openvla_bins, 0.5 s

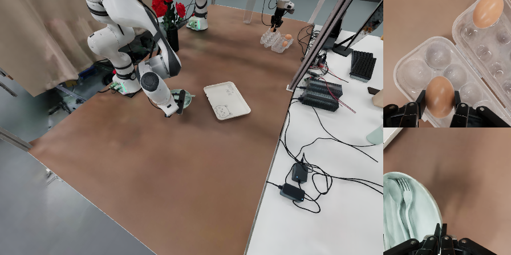R -108 -100 925, 13 20 97, -16 97 -18, 4. L 748 -899 1476, 2 58 82, 25 79 -56, 42. Camera 778, -2 -58 -82

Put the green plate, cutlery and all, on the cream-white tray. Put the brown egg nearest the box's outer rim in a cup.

174 115 137 128 117 113 1 128 128 129 128 128 128 8
